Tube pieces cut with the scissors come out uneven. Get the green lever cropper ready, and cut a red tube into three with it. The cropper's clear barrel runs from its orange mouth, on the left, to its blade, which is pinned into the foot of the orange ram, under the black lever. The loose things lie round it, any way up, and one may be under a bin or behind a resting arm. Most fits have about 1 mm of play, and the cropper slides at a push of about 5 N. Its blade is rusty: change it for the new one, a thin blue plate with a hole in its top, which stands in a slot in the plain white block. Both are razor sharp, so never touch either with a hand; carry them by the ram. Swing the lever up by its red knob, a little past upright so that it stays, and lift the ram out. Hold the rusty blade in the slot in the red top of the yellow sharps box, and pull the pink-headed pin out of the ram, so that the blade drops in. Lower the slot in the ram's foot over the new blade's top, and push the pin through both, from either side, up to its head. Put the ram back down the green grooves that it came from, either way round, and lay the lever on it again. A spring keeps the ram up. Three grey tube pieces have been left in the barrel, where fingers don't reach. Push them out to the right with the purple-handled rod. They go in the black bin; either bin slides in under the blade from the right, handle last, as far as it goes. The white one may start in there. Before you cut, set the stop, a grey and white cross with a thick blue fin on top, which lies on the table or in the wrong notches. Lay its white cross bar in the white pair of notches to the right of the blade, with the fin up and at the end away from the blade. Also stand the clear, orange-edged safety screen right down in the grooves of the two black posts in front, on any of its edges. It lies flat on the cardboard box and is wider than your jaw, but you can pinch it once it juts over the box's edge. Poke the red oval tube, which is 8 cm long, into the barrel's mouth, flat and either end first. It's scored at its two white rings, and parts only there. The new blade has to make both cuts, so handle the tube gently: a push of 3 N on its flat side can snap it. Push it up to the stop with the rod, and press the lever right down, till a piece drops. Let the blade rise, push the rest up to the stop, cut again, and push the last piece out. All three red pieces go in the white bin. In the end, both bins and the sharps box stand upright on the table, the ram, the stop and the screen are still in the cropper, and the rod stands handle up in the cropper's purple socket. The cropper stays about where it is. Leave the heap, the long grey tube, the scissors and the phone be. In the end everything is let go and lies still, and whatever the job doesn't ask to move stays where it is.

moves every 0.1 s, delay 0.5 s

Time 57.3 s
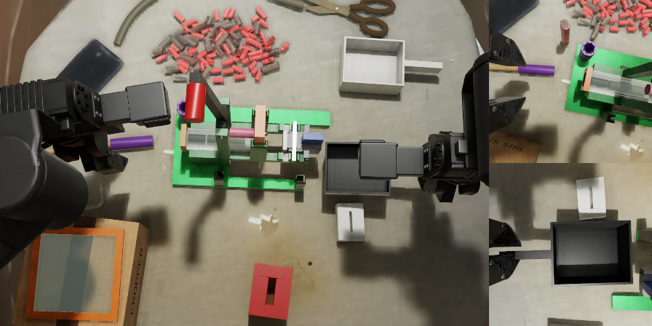C578 R567732298502600509504491600010e606597279 L453726306512599504513503401041e405659233

R495505508 L503512502
R495503506 L503511501499500501500
R496503505499500501491 L502509501
R496502505 L503507501
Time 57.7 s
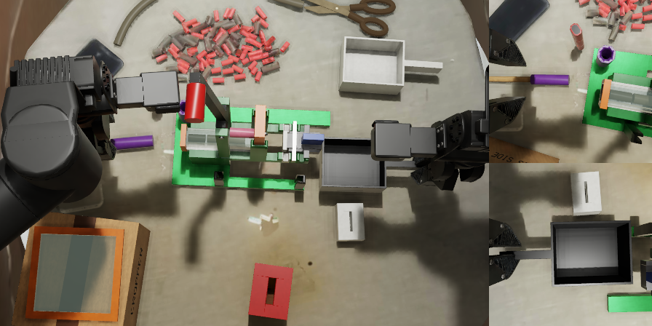C578 R566738301492600501505499600010e610602278 L450731311499600500510500400041e409656241

R497502505 L502507501500500501500
R496502504 L502508500
R496503504499500501491 L502508500e503498505
R497501502 L501505500e501497504
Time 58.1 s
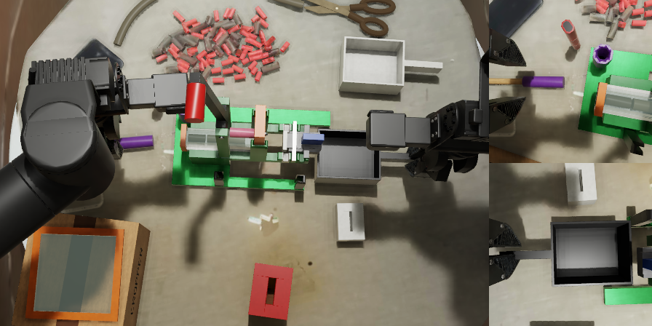C578 R564740304491600501505500600010e608603279 L451735312497600500509500400041e412657243

R498500501
L499499502
hold
hold
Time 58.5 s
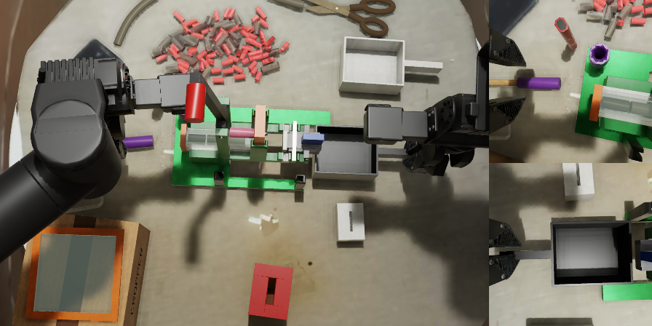C578 R564741305490600501505500600010e607604280 L452738312497600500509500400041e413657243

hold
hold
hold
hold
hold
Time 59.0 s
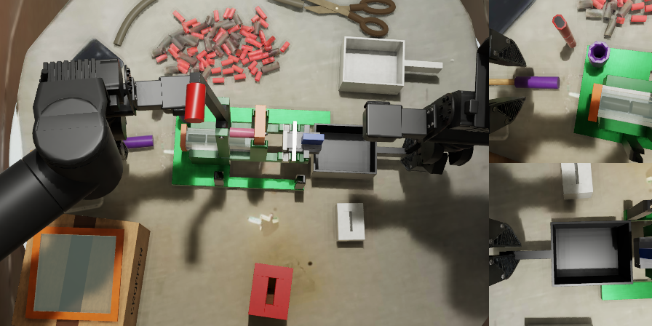C578 R563741306490600500505500600010e607604280 L452738312496600500509500400041e414657244

L501509500500500501492
L502518499500500501492
L503523497499501500494
L502524496
L501516497
L501510497
L501504499500500500467
L501502499499500500467
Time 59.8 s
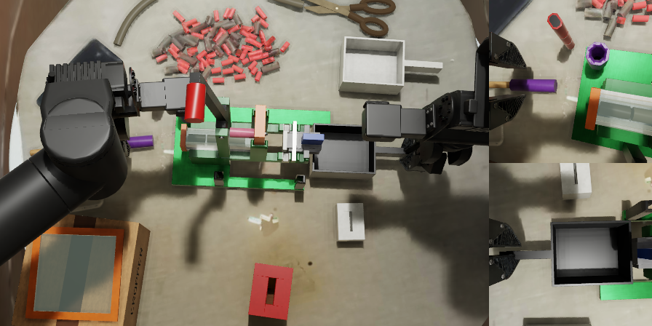C578 R563741306490599500505500600010e607604280 L453744313496600500509501400034e416658244

L501501499499500500478
L500501499500500500484
L500501499500500500484
L500501498500500500484
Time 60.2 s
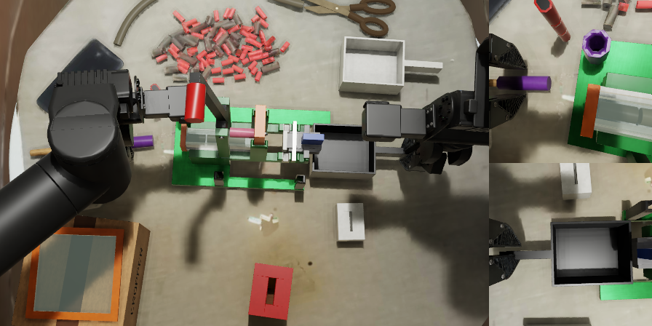C578 R563741305490599500505500600010e607604280 L453748312496600500509500400023e417660244

L500495498
L500489498
L494477499
L489468499501500499490
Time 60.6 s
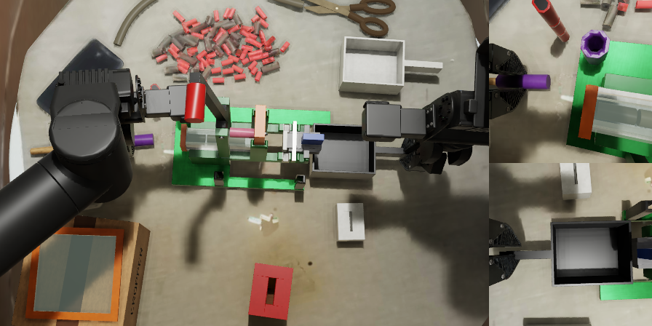C578 R563741305490599500505500600010e607604280 L453748313496600500509500400018e417660244

L489470501
L491472501508499495490
L492472500514498492490
L492479496515498490490
L497485495515499489490
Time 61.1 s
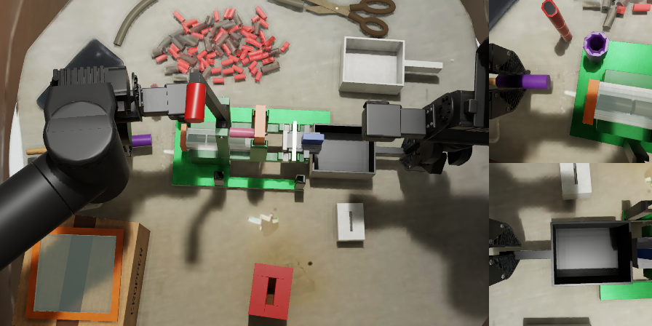C578 R563741305490599500505500600010e607604280 L452742311496600499509499400018e414658243

L497487494515498489490
L497487495515498489490
L496487495515498490490
L495487495515498490490
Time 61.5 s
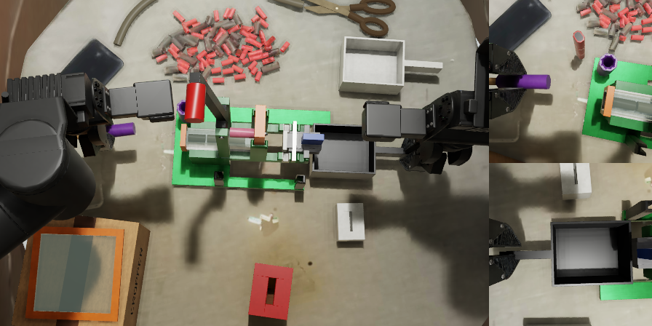C578 R563741305490599500505500600010e607604280 L448730312504599514511513401018e404656235

L495488494514498489490
L494488494514498490490
L494488495515498490490
L495488494515498490490
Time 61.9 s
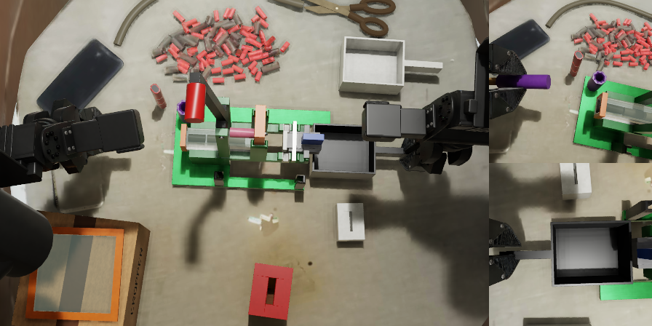C578 R563741305490599500505500600010e607604280 L447723312519590540518536409018e395656216

L493490493514498491490
L494489494514498490490
L494490495514498490490
L493491495514498491490
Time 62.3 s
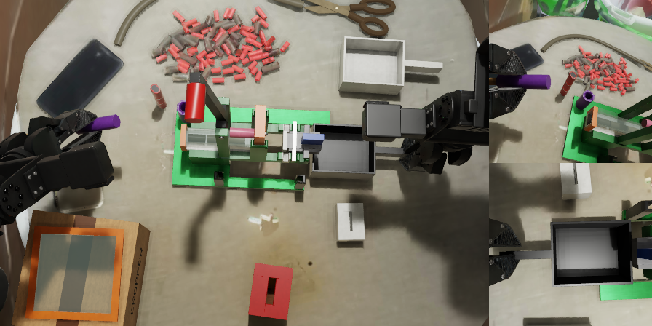C578 R563741305490599500505500600010e607604280 L446716312532574560528553420018e390653200

L495497495502493485490
L497503496490489480490
R489501501 L499500499485484472490
R478502501501500501491 L501499499482480465490
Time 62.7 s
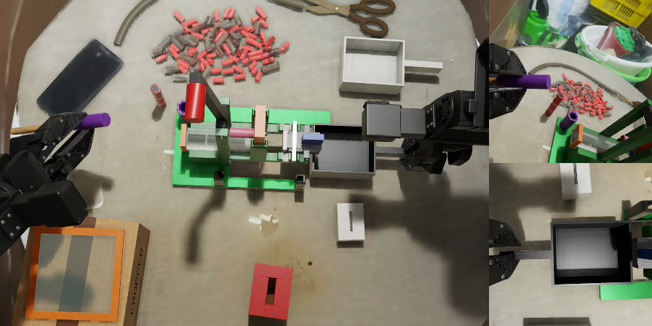C578 R563741305490599500505500600010e607604280 L445711311538555574537564433018e387649190

R469501503 L500499500482479464490
R467501501 L500498501483479465490
R477500502 L499498501490487479490
R477500502 L499498500490488479490
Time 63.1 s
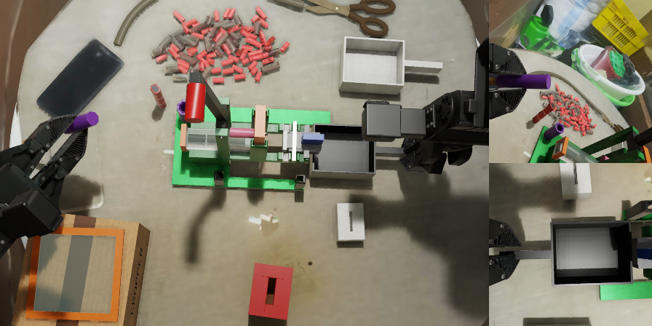C578 R562741305490599500505501600010e606605281 L443709310541546579562550439018e388649185

R472501503 L499499500484482469490
R476500502e488509506 L497500500489487479490
R477501502e489510505 L497499501490487479490
R471501502 L498500500484482469490
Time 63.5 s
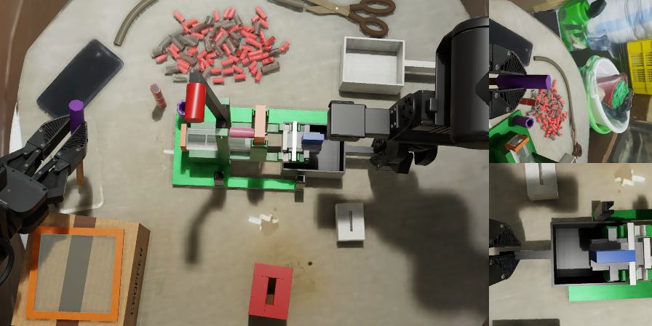C578 R550741306488599501505500600010e599606285 L444709310541546579590497456018e392655182

R475500502 L498500500489487479490
R489501502 L496499501492490485490
R497502501 L498500500490489480490
R495501501 L494507502490487484490
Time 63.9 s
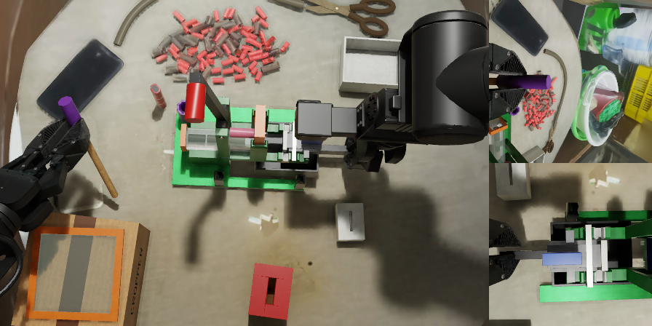C578 R541741307489599501505500600010e593608288 L444709310541545579588459478018e397660180

R495501501 L491514503490486491490
R498501501 L492514503490486493490
L492514503490486492490
R499499501500500500521 L492513503490486492490
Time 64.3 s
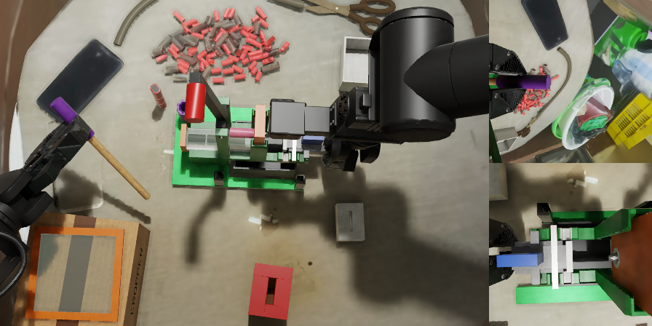C578 R533742307489599501505500600010e588611291 L444709310541545579571430504018e403665178

R499499501500500500521 L492514504490486493490
R500500501500500500517 L493513504491486493490e524516505
R501500501500500500507 L493513504491486492490e524515506
R505487501 L492513504490485492490
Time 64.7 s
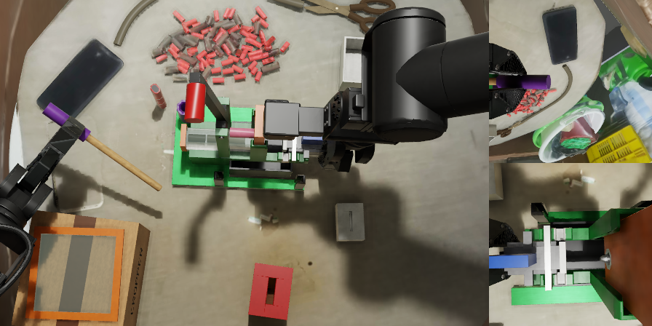C578 R532742307489599501505500600010e586611291 L440715311531553579554422531018e410671178

R509475500 L490513505490485493490
R508470502 L494511504492488493490
R504473502500500501500 L495508504494491494490
R503478502e516491493 L496507503495492496490
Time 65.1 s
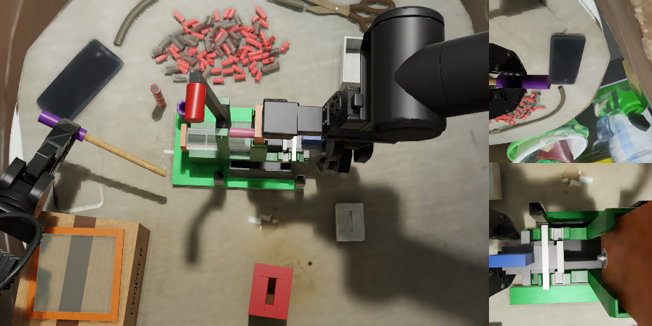C578 R531742307489599500505500600028e586610291 L438721312522561576540423550018e417676179

R504483503e513496494 L497505502496494497490
R498487501 L501504501497495498490
R496490502 L501503502497495498490
R496492502 L504503501498497498490
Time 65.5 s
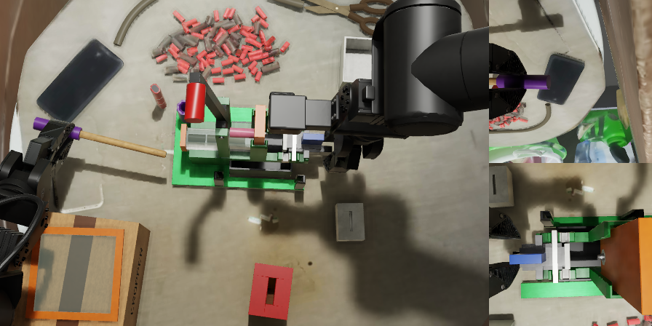C578 R533733306488599500505501600030e590605289 L434727313515570570521429567018e425680183

R497493501 L502502502499497498490
R497494500 L501503501498497498490
R498494500501500500500 L502503501498497499490e495499503
R498494501 L502502501498497499490e494498502
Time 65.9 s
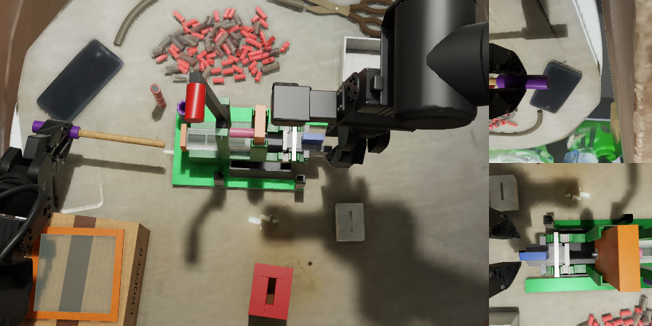C578 R532727307487599500505501600030e593603288 L434729313512574567512432573018e429682185

R499495501 L502501500
R500497501
hold
hold
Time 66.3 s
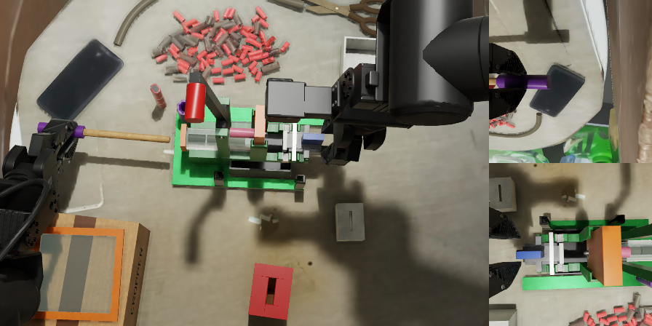C578 R531724307487599500505500600030e593601288 L435731314511575565507434575018e431683186

hold
hold
hold
hold
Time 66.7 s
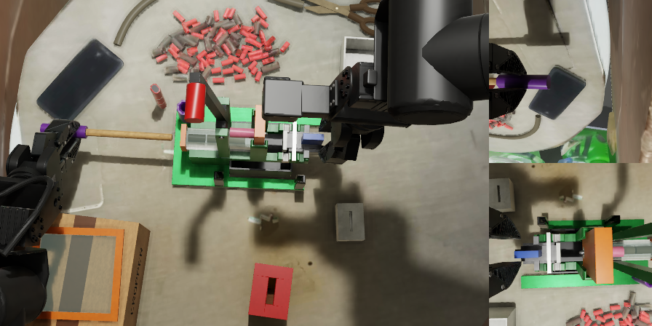C578 R530722307487599501505500600030e592601288 L436731314510576564505435576018e430683187

hold
R492506500500500500492
R484511500500500500492
R485510500499500500494
R491506500
R496503500500500501477
R498502500500500501477 Le495498500
R500501500500500500486 Le495498500
R500500500500500500492
R500500500500500500492
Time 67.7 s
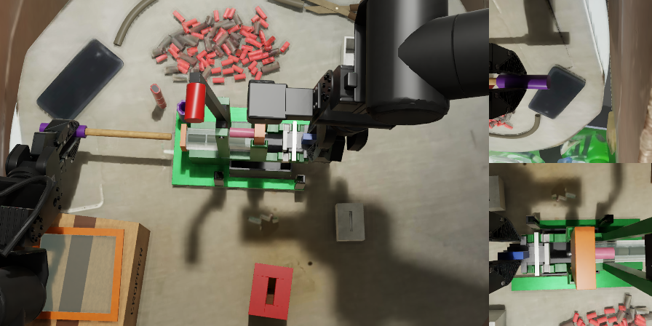C578 R526725307488599501505500600023e588602290 L435731314510576564505435576018e430683187

R500500500500501500492
R500496500 L504500500
R500492500 L508500499499499500490
R499487501 L510500498
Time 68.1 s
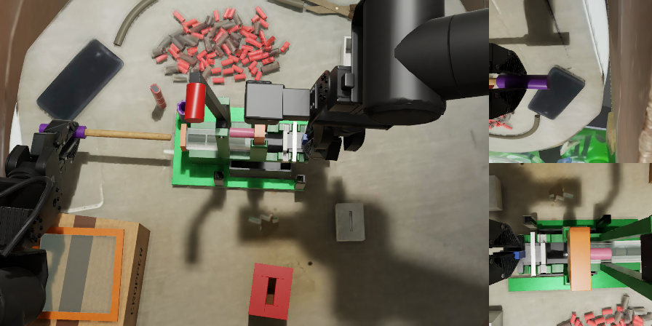C578 R525726307487599501504500600009e588603290 L435731313510576564505435576018e428683187

R499485501 L511500497
R493486501 L511501497e499499498
R489489502 L513502497e499499499
R491494502 L514501498
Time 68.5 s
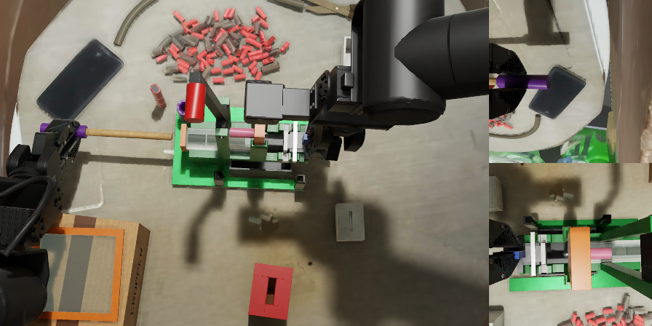C578 R525725307488599501505500600009e588602290 L436731314510576564505435576018e429683187

R497497502 L514501499
L519501498
L524501497
L527502497e506502500
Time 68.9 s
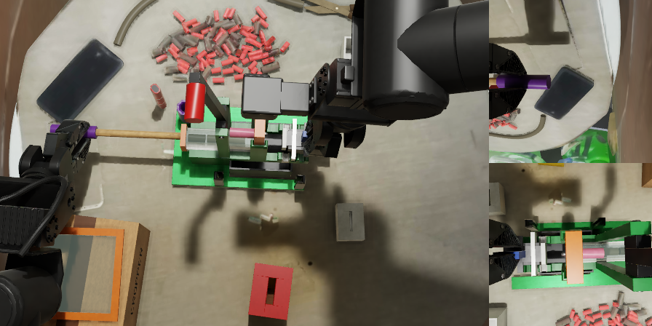C578 R523720307487599500505501600009e588600290 L440731313510576564504436576018e430683187

L526502497e503501501
L525500498
L525499498
L524500498
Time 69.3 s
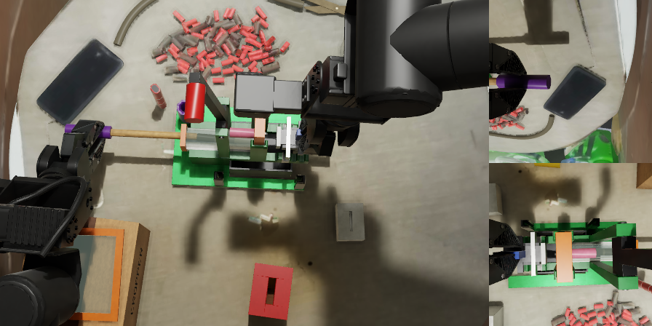C578 R522719307487599501505500600009e587599290 L447730313509576564504435576018e433684187

L520501498e501501504
L517502498e496500504
L510500500
L507500500
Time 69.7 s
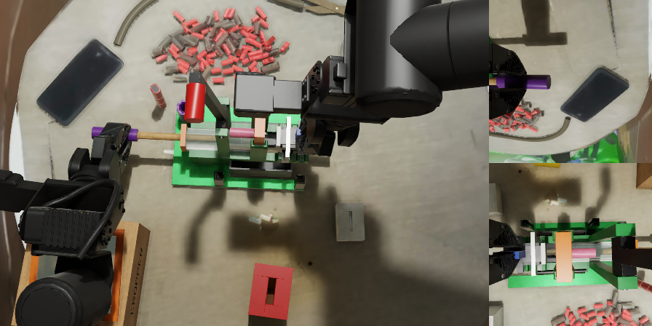C578 R522719307487599501505500600009e587599290 L456731312509576564504436576018e435685187

L506500500
L508500499e495499504
L508501499e493499505
L507500500
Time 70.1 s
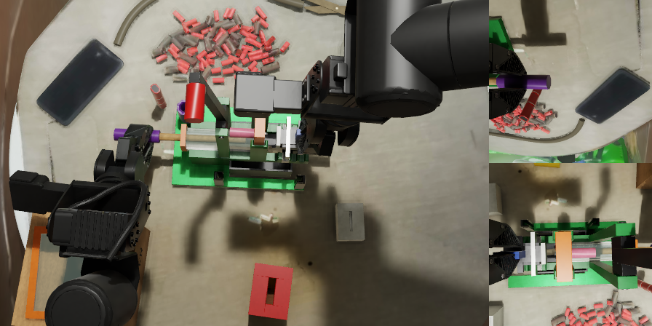C578 R522719307487599501505500600009e587599290 L463731312510577564504436577018e437685188

L508500500
L506501500
L504501499
Le495499502
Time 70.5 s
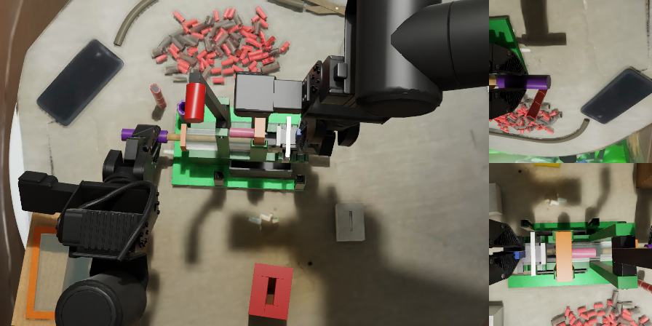C578 R522719307487599501505500600009e587599290 L466731311510577564504436577018e437685189

Le494499502
hold
hold
hold
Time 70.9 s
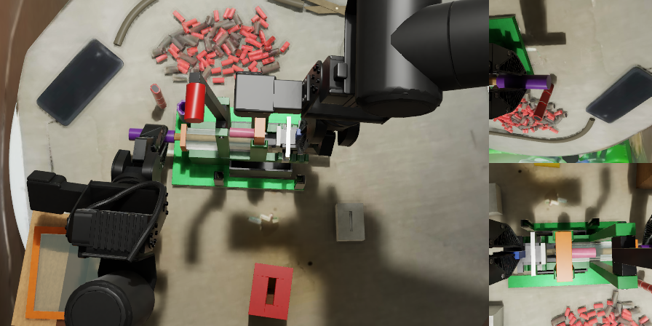C578 R522719307487599501505500600009e587599290 L469731311510576564504436576018e436685190

hold
L486500501
L472500502
L461499503
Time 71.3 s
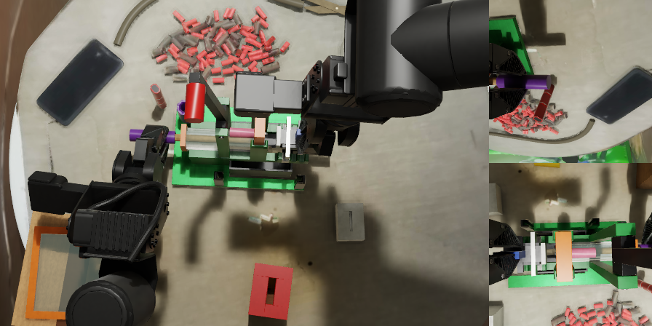C578 R522719307487599501505500600009e587599290 L469731311510577564504436577018e435685190

L461499502
L464500501
L464501501
L463501501
L463501501
L463499501501500502490
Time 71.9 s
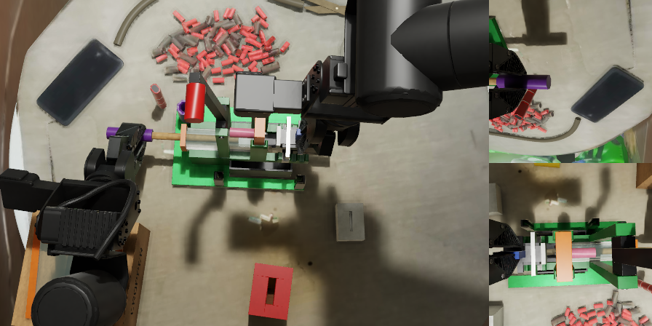C578 R522719307487599501505500600009e587599290 L458731312510576564504436577018e428683190

L462497501502501503490e486492493
L468497500502501504490e490493494
L477491499505504508490
L484485498508507511490
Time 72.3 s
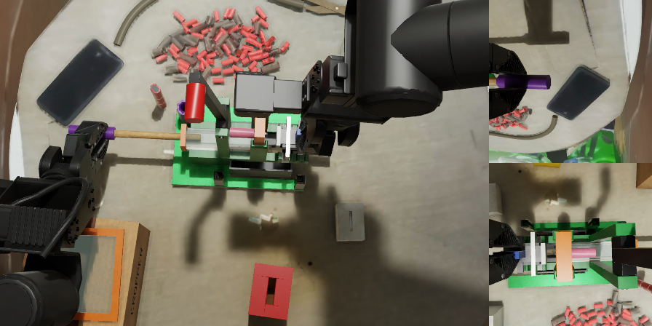C578 R522719307487599501505500600009e587599290 L443730313510576564504436576018e420679188

L486483497510508513490
L487483497510509513490
L491484497509508513490
L493484498509508514490
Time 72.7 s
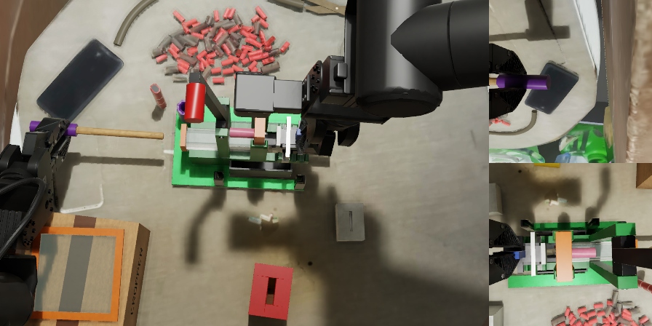C578 R522719307487599501505500600009e587599290 L432728314508574567509433573018e414676186

L501485497509508514490
L505486497508508514490e498495490
L512487497508508513490
L513487498508507514490
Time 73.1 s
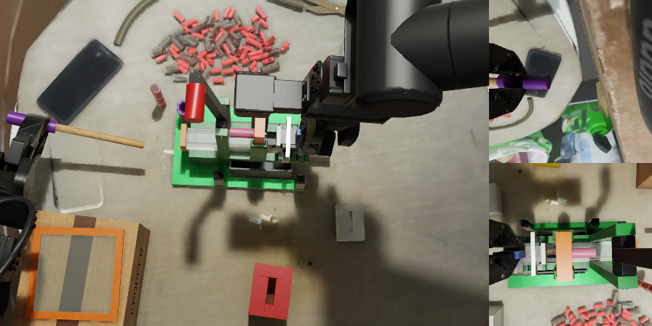C578 R522719307487599501505500600009e587599290 L426720314504564577531426560018e408670181

L518488497508507514490
L522488497508507514490
L525489497508507514490
L527489498508507514490
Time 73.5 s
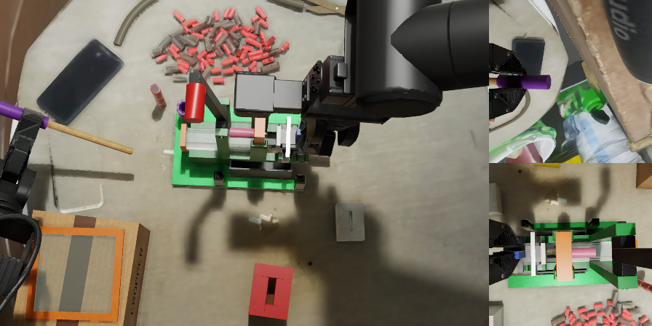C578 R522719307487599501505500600009e587599290 L426712314501553585553428545018e405667178

L529490499507507514490
L530489501508506514490
L531488503508506514490
L531489503507507514490
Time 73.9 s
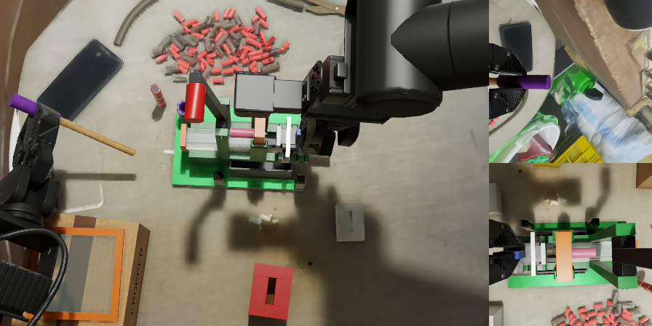C578 R522719307487599501505500600009e587599290 L433706314499541591572437530018e406667176

R499504500 L531488506508507515490
R499508500 L532488507508506515490e514512509
R499510500 L534490509507506514490e515513511
R500510500 L533490511507506513490
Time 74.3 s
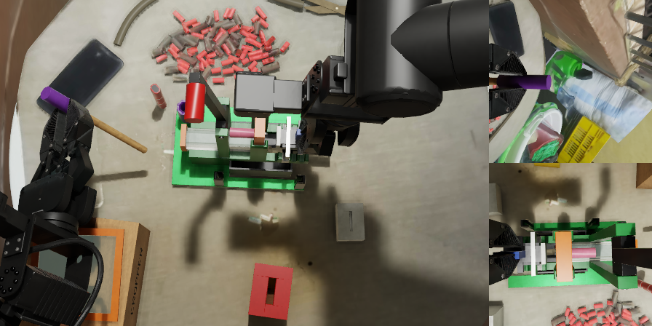C578 R522719307487599501505500600009e587599290 L447700314500528596588454513018e409670177

R500507500 L522493508505504508490
R500505499 L518494507504504507490
R499505499 L519495508504504508490
R499505499 L519494509504503507490
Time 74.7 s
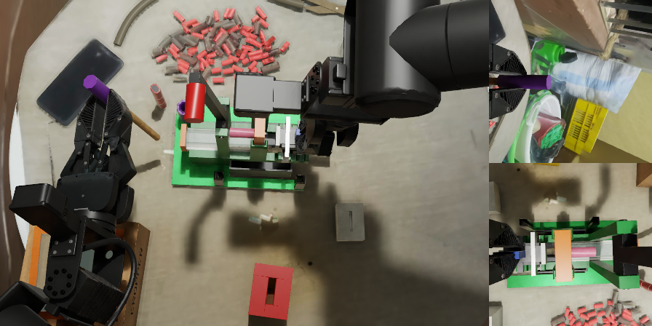C578 R522720308487599501506500600009e586600290 L458695316504519598596472501018e412673180

R500505500 L516496507503502506490
R500503500 L509498504502501504490
R500503499 L506502503501501503490
R499504499 L506505503501501503490
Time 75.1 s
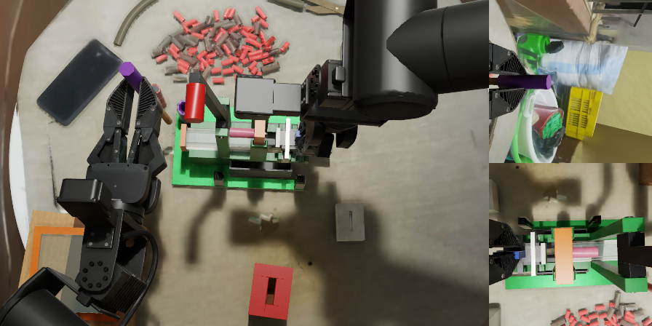C578 R522722308487599501506500600009e586601291 L469692320509511599599487492018e415676186

R499504499 L507505503501501503490
R499503500 L506504503501501502490
R499503500 L506503503501501502490
R500503500 L505503503501501502490
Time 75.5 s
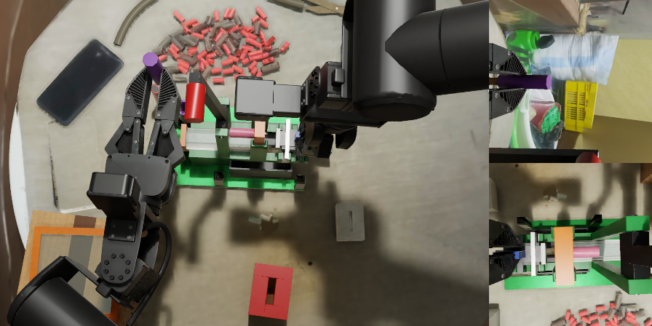C578 R522723308487599501506500600009e586602291 L473690322511509599599493490018e417678189

R500503499 L506504503502501502490
R500503500 L504503502
R499502500 L502502500
hold
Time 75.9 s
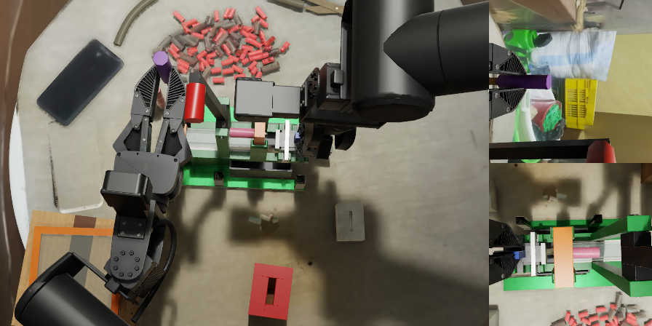C578 R522724308487599501506500600009e585603291 L476692323512508599599498488018e418679191

hold
hold
hold
hold
